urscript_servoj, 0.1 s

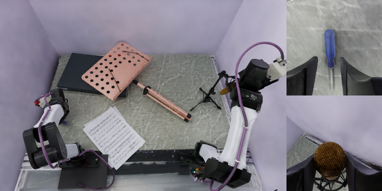R joints -22 58 75 -35 30 25, 254 -487 384, 57 -78 -26, -81 -51 -28, 47. L joints 18 74 36 -28 -31 -43, 216 445 54, 17 59 -79, 93 -36 -7, 38. Camera -178 7 959, 51 -3 -86, -2 -100 2
servoj([-0.3839, 1.0071, 1.3101, -0.6068, 0.5254, 0.4436]) # right
rq_move(115) # right
servoj([0.3182, 1.2947, 0.6299, -0.4944, -0.5335, -0.7439]) # left
rq_move(142) # left

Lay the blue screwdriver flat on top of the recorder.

servoj([-0.3319, 0.9642, 1.1771, -0.4803, 0.6175, 0.4760]) # right
rq_move(245) # right
servoj([0.3465, 1.2998, 0.5791, -0.4229, -0.5031, -0.7758]) # left
